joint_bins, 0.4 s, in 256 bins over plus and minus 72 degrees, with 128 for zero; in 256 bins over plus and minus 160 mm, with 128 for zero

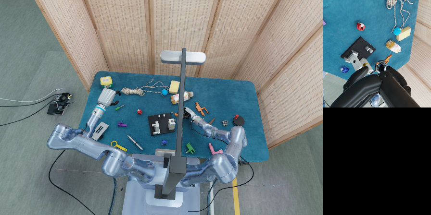R joints 47 -97 20 -64 -77 22 52, 444 -56 75, -8 100 1, 95 8 -29, 14, tips -28 100 106, -50 112 131, -52 87 95, -55 85 65, -70 83 53. L joints -23 -53 -9 -96 85 75 -3, 422 334 294, 28 -62 -73, 82 -24 52, 31, tips 22 99 117, 44 120 138, 38 76 82, 48 74 63, 62 70 51. Camera -155 32 1297, 47 2 -88, 8 -100 2

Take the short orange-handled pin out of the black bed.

114 134 128 114 113 127 180 0 128 128 128 128 128 128 128 128 128 128 128 128 128 128 128 99 142 117 93 76 97 154 81 128 128 128 128 128 128 128 128 128 128 128 128 128 128 128
